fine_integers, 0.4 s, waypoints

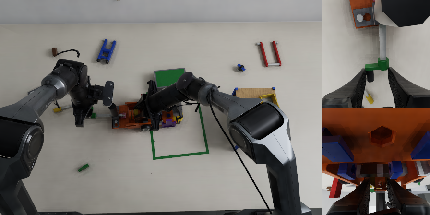R 348 68 35, -3 69 -72, -100 -4 0, 30. L 352 230 49, -4 6 -100, -100 4 4, 39. Camera 3 3 850, 41 -1 -91, -2 -100 0
34804,6774,3530,-18167,17391,7316,2968,35225,22966,4946,-21669,22480,1089,3887

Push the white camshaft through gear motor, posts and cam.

34795,6768,3520,-18168,17394,7318,0,35472,22447,4872,-21978,22362,854,0
